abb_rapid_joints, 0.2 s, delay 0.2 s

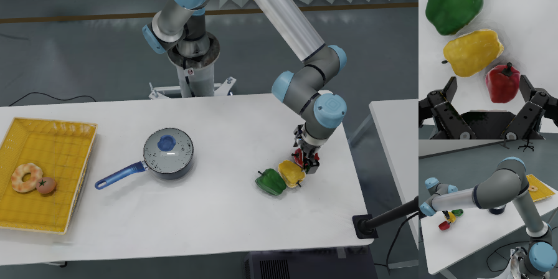R joints 161 -124 -81 -65 90 125, 353 610 100, 0 1 -100, -82 -58 -1, 87. Camera 833 543 1022, -39 -22 -89, -46 89 -2
MoveAbsJ [160.9,-123.9,-81.3,-65.2,90.0,125.3], vmax, fine, tool0;
g_MoveTo 87.4;

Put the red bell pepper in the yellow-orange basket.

MoveAbsJ [165.5,-123.1,-83.4,-64.0,90.1,128.7], vmax, fine, tool0;
g_MoveTo 87.5;
